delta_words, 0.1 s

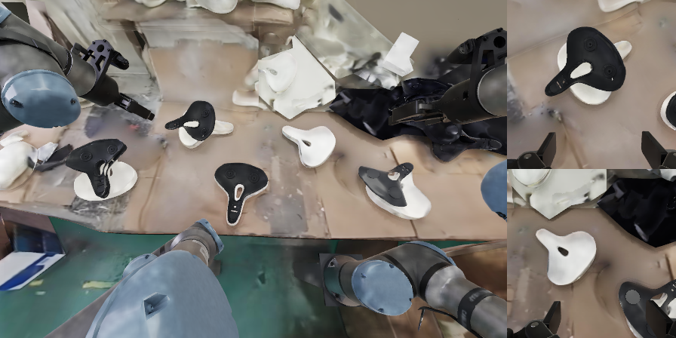R 385 342 310, 0 89 45, 100 0 -1, 88. L -347 409 411, 15 92 36, 86 5 -50, 88. Camera 759, 0 89 46, 100 0 0

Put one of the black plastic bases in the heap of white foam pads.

L left 21 down 83 away 86 tipnear 1 cw 26 tipleft 2
